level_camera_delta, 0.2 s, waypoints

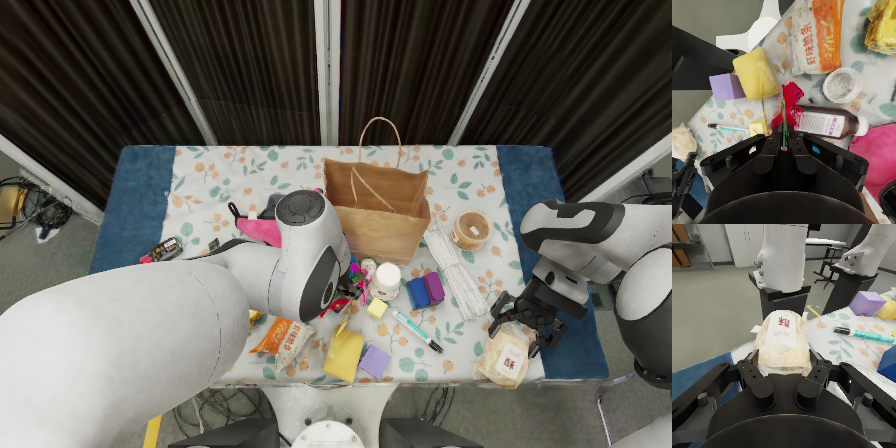R 362 856 83, -44 58 -69, -87 -6 50, 75. L -1 790 184, 17 98 -13, -77 21 60, 3. Camera 883, -1 92 39, 100 1 0

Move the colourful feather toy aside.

R499477498500500500499 L492465494499499500497
